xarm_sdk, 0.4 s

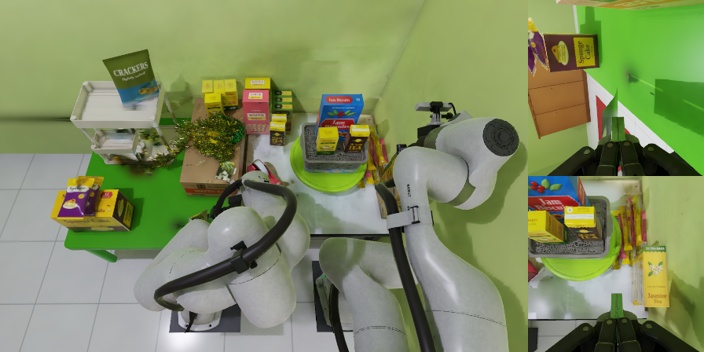R 300 -390 402, 48 3 -88, 2 -100 -2, 0. L 222 236 78, -1 89 -45, 4 -45 -89, 2. Camera -176 17 1143, 47 1 -88, 0 -100 -1
right.set_servo_cartesian([300.3, -389.7, 402.1, -178.4, -28.8, 0.3])
right.set_gripper_position(0)
left.set_servo_cartesian([221.9, 235.7, 78.0, -116.9, -1.7, 1.6])
left.set_gripper_position(18)

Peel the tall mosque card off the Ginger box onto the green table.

right.set_servo_cartesian([293.7, -395.0, 405.4, -180.2, -28.1, 0.2])
left.set_servo_cartesian([222.0, 258.6, 32.0, -115.2, 0.0, 0.5])
left.set_gripper_position(2)
